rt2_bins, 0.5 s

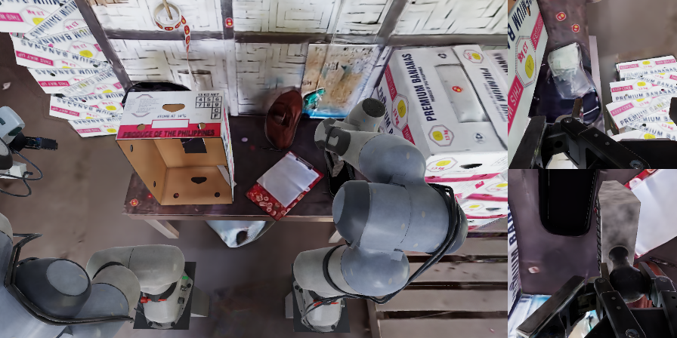R 495 -364 328, 23 4 -97, -15 99 0, 36. L 350 631 535, 46 2 -89, 1 100 3, 87. Camera -137 -47 1293, 48 1 -88, 2 -100 0

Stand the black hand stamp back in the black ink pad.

0 129 98 96 127 127 110 255 128 128 128 128 128 128 0
